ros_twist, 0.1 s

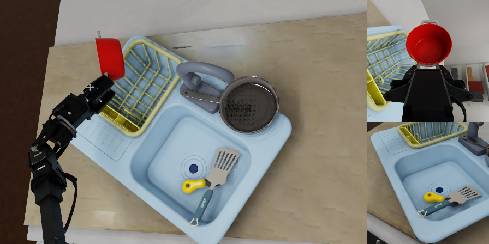R 372 119 188, 81 -47 -35, 17 -39 90, 39. Camera 150 -249 799, 24 32 -92, 8 -95 -31

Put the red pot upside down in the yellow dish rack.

twist: {linear: {x: 0.000, y: 0.000, z: 0.000}, angular: {x: -1.73, y: 1.00, z: 0.78}}
gripper: {position: 0.000}
